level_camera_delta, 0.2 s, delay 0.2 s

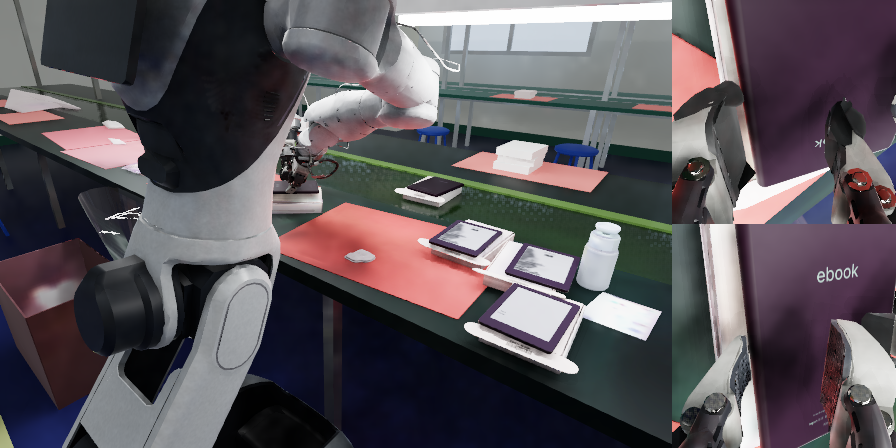R -134 380 1139, -44 79 42, -4 -49 87, 41. L -143 383 1223, 3 93 -37, 12 -37 -92, 41. Camera 460, 0 40 92, 100 0 0

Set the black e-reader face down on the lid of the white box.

R502509505502501500497 L501512494498501499497
